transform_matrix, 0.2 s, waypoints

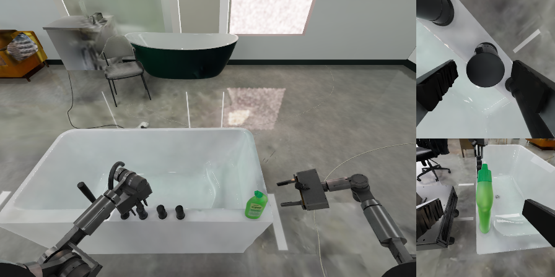R 518 -331 233, 8 88 -47, 100 -9 0, 96. L 525 348 82, 1 -1 -100, -71 71 -1, 62. Base. Camera 58 0 1041, 71 0 -70, 0 -100 0
right matrix: 0.043 0.996 0.077 0.518 0.468 -0.088 0.879 -0.331 0.883 -0.001 -0.470 0.233; gripper: 0.096
left matrix: -0.709 -0.705 0.008 0.525 -0.705 0.709 -0.006 0.348 -0.002 -0.010 -1.000 0.082; gripper: 0.062
base: 0.000 0.000 0.000

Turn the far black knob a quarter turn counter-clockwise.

right matrix: 0.041 0.996 0.077 0.519 0.468 -0.087 0.880 -0.331 0.883 0.000 -0.469 0.233
left matrix: -0.709 -0.705 0.009 0.526 -0.705 0.709 -0.008 0.348 -0.001 -0.012 -1.000 0.071; gripper: 0.057
